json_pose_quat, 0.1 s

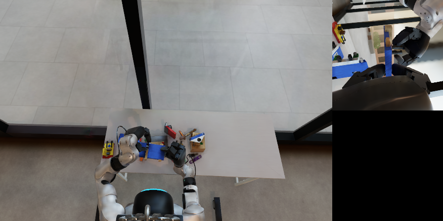R 292 -23 197, 37 92 13, 4 -16 99, 9, tips -19 82 125, -19 96 121, -51 43 53. L 300 43 234, -34 -53 -78, 94 -24 -24, 31, tips 20 61 127, 16 94 125, 47 33 51. Camera 31 -30 1110, 45 -1 -89, 0 -100 2
{"right": {"position": [0.292, -0.023, 0.197], "rotation": [0.105, 0.155, 0.640, 0.745], "gripper": 0.009, "thumb": [-0.019, 0.082, 0.125], "index": [-0.019, 0.096, 0.121], "middle": [-0.051, 0.043, 0.053]}, "left": {"position": [0.300, 0.043, 0.234], "rotation": [0.099, 0.722, 0.608, -0.316], "gripper": 0.031, "thumb": [0.020, 0.061, 0.127], "index": [0.016, 0.094, 0.125], "middle": [0.047, 0.033, 0.051]}}

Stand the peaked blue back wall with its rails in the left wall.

{"right": {"gripper": 0.000}, "left": {"position": [0.307, 0.051, 0.247], "rotation": [0.101, 0.720, 0.609, -0.317], "gripper": 0.037, "thumb": [0.020, 0.062, 0.126], "index": [0.016, 0.093, 0.124]}}
